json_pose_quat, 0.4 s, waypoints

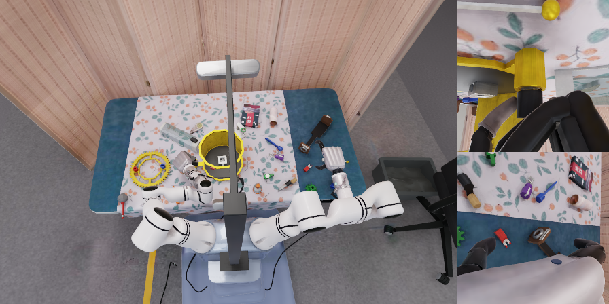R 345 -414 182, 50 40 -77, 84 1 55, 102, tips -12 71 143, -18 159 148, -26 82 95, -39 82 75, -57 86 66. L 423 174 70, 56 -55 -62, 70 71 1, 35, tips 16 92 118, 38 129 141, 39 81 90, 54 82 79, 65 87 60. Camera -183 14 1245, 48 -2 -88, -6 -100 -2
{"right": {"position": [0.345, -0.414, 0.182], "rotation": [0.059, 0.618, 0.708, 0.336], "gripper": 0.102, "thumb": [-0.012, 0.071, 0.143], "index": [-0.018, 0.159, 0.148], "middle": [-0.026, 0.082, 0.095], "ring": [-0.039, 0.082, 0.075], "little": [-0.057, 0.086, 0.066]}, "left": {"position": [0.423, 0.174, 0.070], "rotation": [0.406, 0.343, 0.831, -0.164], "gripper": 0.035, "thumb": [0.016, 0.092, 0.118], "index": [0.038, 0.129, 0.141], "middle": [0.039, 0.081, 0.090], "ring": [0.054, 0.082, 0.079], "little": [0.065, 0.087, 0.060]}}

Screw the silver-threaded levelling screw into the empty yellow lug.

{"left": {"position": [0.423, 0.173, 0.069], "rotation": [0.405, 0.343, 0.831, -0.165], "gripper": 0.016, "thumb": [0.016, 0.093, 0.116], "index": [0.038, 0.125, 0.140]}}
